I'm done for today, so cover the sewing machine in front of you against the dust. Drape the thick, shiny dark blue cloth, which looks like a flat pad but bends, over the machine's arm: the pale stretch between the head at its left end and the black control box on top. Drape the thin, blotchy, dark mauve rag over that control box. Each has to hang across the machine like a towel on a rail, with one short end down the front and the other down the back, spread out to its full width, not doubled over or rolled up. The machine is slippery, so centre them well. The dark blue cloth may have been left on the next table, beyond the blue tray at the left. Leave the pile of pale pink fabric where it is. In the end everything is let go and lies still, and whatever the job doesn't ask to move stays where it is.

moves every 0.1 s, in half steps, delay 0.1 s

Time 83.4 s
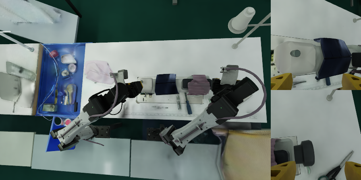C578 R576699284529578556596476484050 L474702284551567555580441498049

L500484502
L502496501
hold
L502504501
L502504501
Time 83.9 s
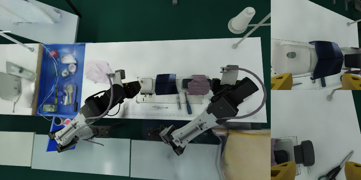C578 R576699284529578556596476484050 L474699284552565556579439497049

L502506501
L502508501
L502508501
L502508501
L502506501
L502504500
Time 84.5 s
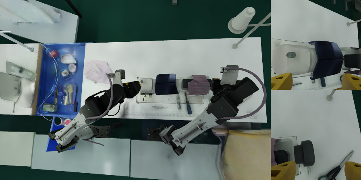C578 R576699284529578556596476484050 L474700284551565556579439498049

hold
hold
hold
hold
hold
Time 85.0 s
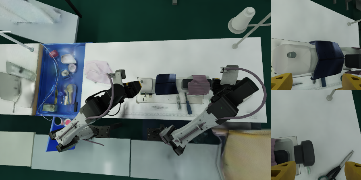C578 R576699284529578556596476484050 L474700284551565556580439498049

hold
hold
hold
hold
hold
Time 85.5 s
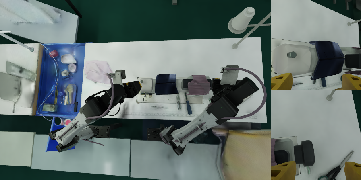C578 R576699284529578556596476484050 L474700284551565556580439498049

hold
hold
hold
hold
hold
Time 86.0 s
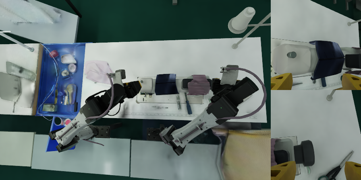C578 R576699284529578556596476484050 L474700284551565556580439498049

done
